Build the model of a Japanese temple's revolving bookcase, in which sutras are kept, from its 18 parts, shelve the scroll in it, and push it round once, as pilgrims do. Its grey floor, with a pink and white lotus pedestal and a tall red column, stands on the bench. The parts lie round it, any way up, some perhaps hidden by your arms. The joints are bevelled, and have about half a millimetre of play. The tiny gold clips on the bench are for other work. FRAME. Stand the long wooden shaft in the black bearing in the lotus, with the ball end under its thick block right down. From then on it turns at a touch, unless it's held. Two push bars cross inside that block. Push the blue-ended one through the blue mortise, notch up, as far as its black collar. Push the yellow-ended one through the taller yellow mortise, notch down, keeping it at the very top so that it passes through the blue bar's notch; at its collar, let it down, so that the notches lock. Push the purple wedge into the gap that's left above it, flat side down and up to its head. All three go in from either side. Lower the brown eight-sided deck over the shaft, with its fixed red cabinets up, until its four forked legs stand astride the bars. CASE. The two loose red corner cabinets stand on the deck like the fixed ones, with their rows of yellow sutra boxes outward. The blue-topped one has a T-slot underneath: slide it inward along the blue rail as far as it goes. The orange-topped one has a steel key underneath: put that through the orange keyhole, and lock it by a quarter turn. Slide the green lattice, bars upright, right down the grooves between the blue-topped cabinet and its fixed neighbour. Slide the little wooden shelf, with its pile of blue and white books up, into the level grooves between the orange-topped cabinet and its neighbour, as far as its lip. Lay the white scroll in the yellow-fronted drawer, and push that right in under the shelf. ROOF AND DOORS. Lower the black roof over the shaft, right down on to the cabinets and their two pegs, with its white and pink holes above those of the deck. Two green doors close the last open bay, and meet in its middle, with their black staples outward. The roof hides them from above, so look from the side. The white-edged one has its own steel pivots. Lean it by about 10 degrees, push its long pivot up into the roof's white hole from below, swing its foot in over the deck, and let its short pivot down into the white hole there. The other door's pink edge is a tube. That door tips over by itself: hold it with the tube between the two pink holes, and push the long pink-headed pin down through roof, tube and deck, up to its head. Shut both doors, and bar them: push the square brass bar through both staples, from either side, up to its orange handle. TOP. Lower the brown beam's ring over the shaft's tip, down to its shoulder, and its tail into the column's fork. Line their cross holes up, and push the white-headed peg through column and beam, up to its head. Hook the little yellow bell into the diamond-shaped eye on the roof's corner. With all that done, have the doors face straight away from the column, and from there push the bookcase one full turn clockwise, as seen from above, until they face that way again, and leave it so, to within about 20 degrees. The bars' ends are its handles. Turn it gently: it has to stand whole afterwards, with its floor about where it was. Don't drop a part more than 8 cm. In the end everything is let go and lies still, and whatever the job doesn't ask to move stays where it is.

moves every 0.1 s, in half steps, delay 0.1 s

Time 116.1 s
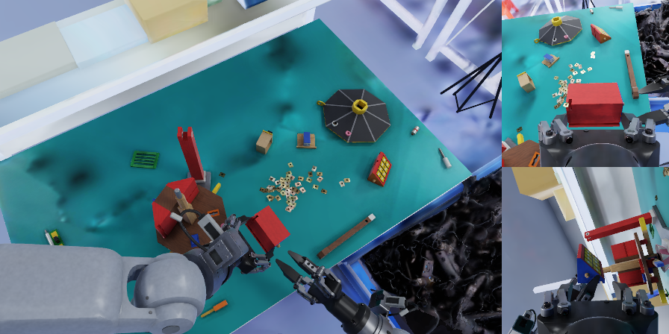C563 R518679292423477559466594492060e630652192 L508681303544575549560515422076e394584260

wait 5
R485494513
R472490524
R478488520
R483492515
R483494515
R483492517
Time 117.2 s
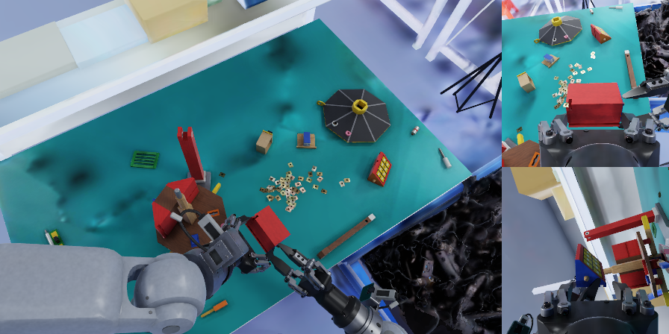C563 R513678295423477559466594492060e628655193 L508681303544575549560515422076e395584260

R485492513
R489494509
R491496509
R491496509
R491496509
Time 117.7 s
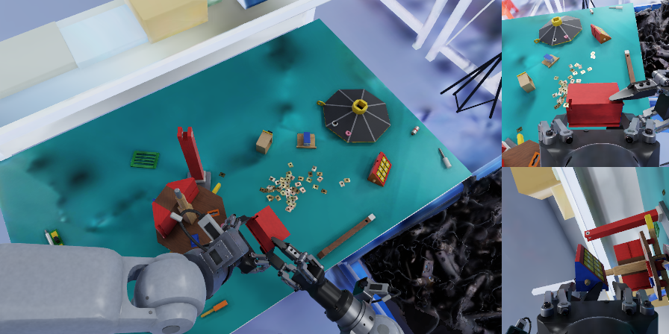C563 R509677298423477559466594492060e626658195 L508681303544575549560515422076e395584260

R494498506
R496498504
R498498504
R498498504500500502460
R500498502500502502460
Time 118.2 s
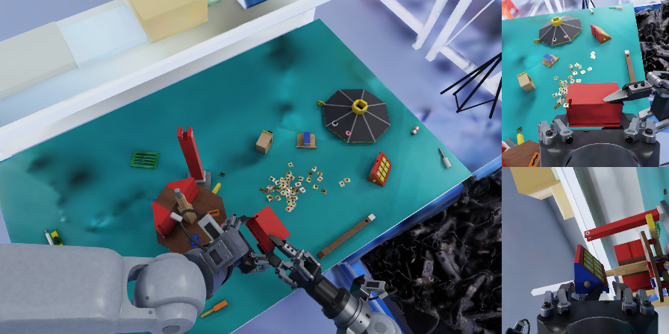C563 R508676299423477559465594492056e625660195 L508681303544575549560515422076e395584260

R500500500500500500460
R502502500500500500460
R502502500500500500460
R500500500500500500460
R500500500
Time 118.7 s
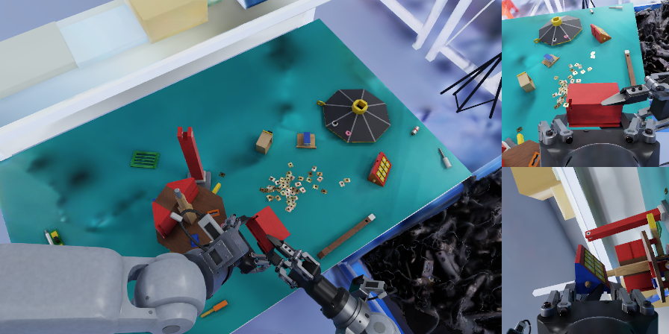C563 R508676299423476560465593492047e624660195 L508681303544575549560515422076e395584260

R500502500
R500500500
R500500500
L500500500500500500514
L500500500500500500510
L500500500500500500508
R500500500
hold
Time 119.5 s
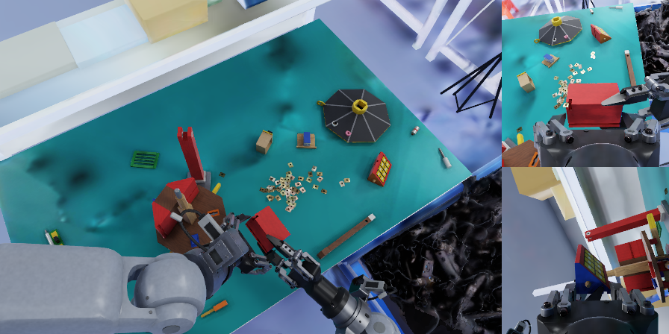C563 R508676299423476560465593492047e624660195 L508681303544575549560515422085e394584259

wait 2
L491486489
L481470480
L469446465
L461430455
L478452470e472468444
